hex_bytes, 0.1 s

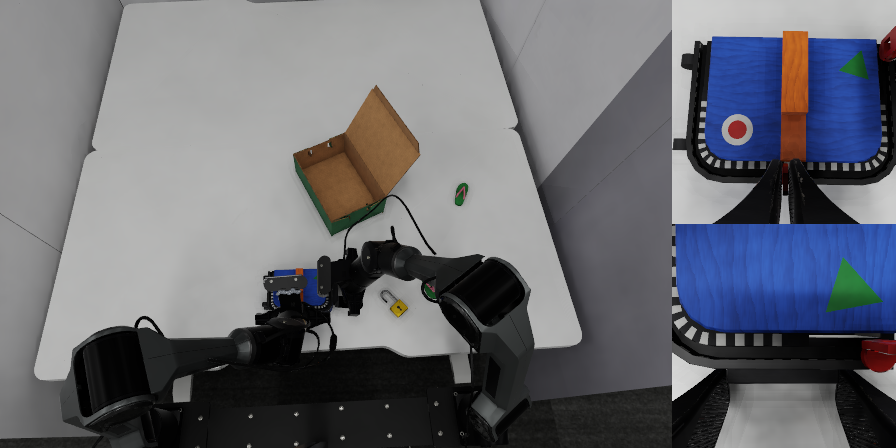R 5 922 283, -34 94 -1, -2 0 100, 58. L -88 875 230, -1 88 47, 100 0 3, 3. Camera 939, 0 90 44, 100 1 0

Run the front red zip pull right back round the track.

8017F98018028017EA72F7FD7A080B80C7FF7FFFFF
